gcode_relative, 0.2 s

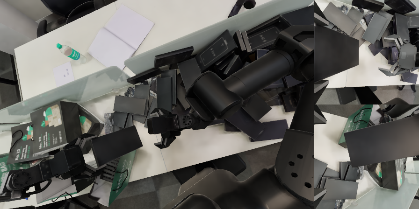R 270 5 306, 32 72 -61, 88 -47 -10, 106. L 315 168 414, -13 -40 -91, -97 24 3, 94. Camera 230 -123 877, 18 9 -98, -61 -77 -18

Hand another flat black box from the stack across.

T1 G91 G1 X2.8 Y-36.4 Z-3.0 A-5.8 B8.8 C-12.2 S106.4
T2 G91 G1 X7.4 Y49.9 Z7.5 A4.0 B1.5 C10.8 S87.3
